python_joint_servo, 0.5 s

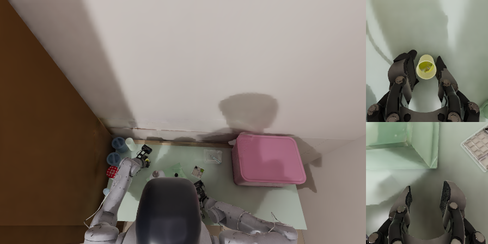R joints -64 -23 12 -121 -25 20 1, 277 -110 55, 53 57 -62, 53 -80 -28, 48. L joints 70 -71 -73 -85 67 -17 -61, 470 211 22, 41 -24 -88, -51 -86 0, 27. Camera 79 -36 1306, 49 0 -87, 3 -100 2
right.servo_j([-1.124, -0.402, 0.207, -2.112, -0.443, 0.347, 0.018])
right.gripper.move(0.048)
left.servo_j([1.223, -1.231, -1.274, -1.492, 1.167, -0.301, -1.072])
left.gripper.move(0.027)

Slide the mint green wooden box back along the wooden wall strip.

right.servo_j([-1.267, -0.591, 0.218, -2.121, -0.496, 0.527, -0.033])
left.servo_j([1.410, -1.185, -1.360, -1.663, 1.164, -0.190, -1.075])
left.gripper.move(0.025)
